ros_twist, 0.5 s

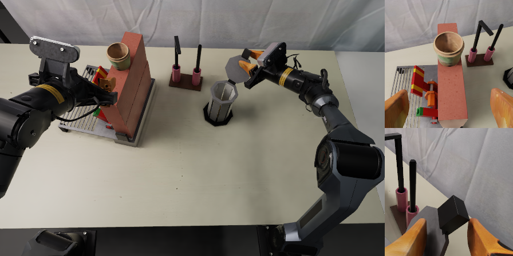R 513 -216 221, 72 61 -34, 68 -71 16, 42. L 326 178 384, 76 -21 -62, -26 -97 0, 83. Camera 0 1 847, 41 -6 -91, -3 -100 5

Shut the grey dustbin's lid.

right_twist: {linear: {x: -0.076, y: 0.055, z: 0.034}, angular: {x: -0.34, y: -0.29, z: 0.15}}
right_gripper: {position: 0.042}
left_twist: {linear: {x: 0.000, y: 0.000, z: 0.000}, angular: {x: 0.00, y: 0.00, z: 0.00}}
left_gripper: {position: 0.084}
